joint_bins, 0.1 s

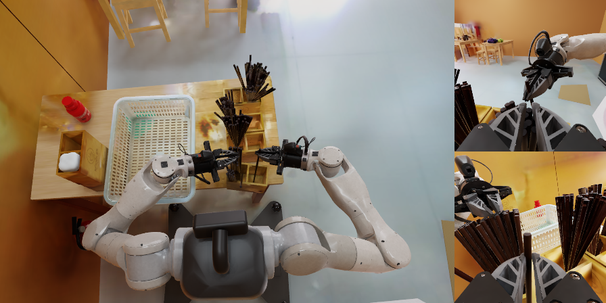R joints -123 -22 109 -117 64 12 52, 329 -156 246, 30 93 -22, 91 -35 -23, 7. L joints 69 -43 -59 -131 -47 34 -30, 315 -61 296, 17 -96 -24, -99 -17 0, 8. Camera 6 -20 1210, 34 -2 -94, -9 -100 -1

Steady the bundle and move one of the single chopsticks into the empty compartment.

128 128 127 128 128 128 128 99 128 128 128 128 128 128 128 23
